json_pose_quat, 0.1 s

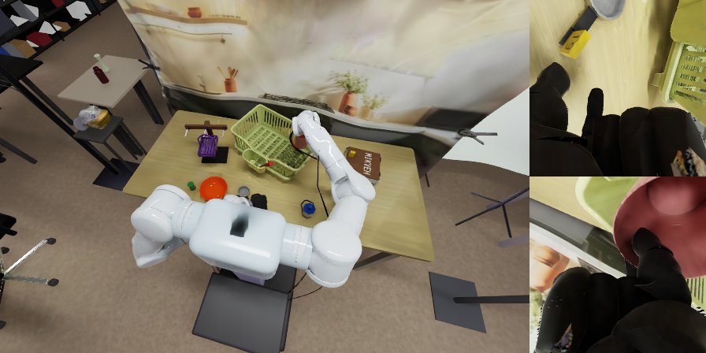R 635 -107 258, 8 26 -96, -95 30 0, 2, tips 24 -137 200, 15 -153 183, -4 -126 111, 10 -126 101, 20 -115 89. L 250 54 85, 9 29 -95, 62 -76 -18, 33, tips 5 135 199, 14 173 190, -1 135 104, 16 126 89, 28 121 85. Camera -138 -92 1042, 50 12 -86, 24 -97 0
{"right": {"position": [0.635, -0.107, 0.258], "rotation": [0.111, -0.587, 0.798, 0.080], "gripper": 0.002, "thumb": [0.024, -0.137, 0.200], "index": [0.015, -0.153, 0.183], "middle": [-0.004, -0.126, 0.111], "ring": [0.010, -0.126, 0.101], "little": [0.020, -0.115, 0.089]}, "left": {"position": [0.250, 0.054, 0.085], "rotation": [0.126, -0.934, -0.321, -0.093], "gripper": 0.033, "thumb": [0.005, 0.135, 0.199], "index": [0.014, 0.173, 0.190], "middle": [-0.001, 0.135, 0.104], "ring": [0.016, 0.126, 0.089], "little": [0.028, 0.121, 0.085]}}

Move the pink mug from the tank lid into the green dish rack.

{"right": {"position": [0.638, -0.101, 0.238], "rotation": [0.106, -0.590, 0.797, 0.078], "gripper": 0.000}, "left": {"position": [0.250, 0.055, 0.085], "rotation": [0.125, -0.934, -0.321, -0.093], "gripper": 0.032}}
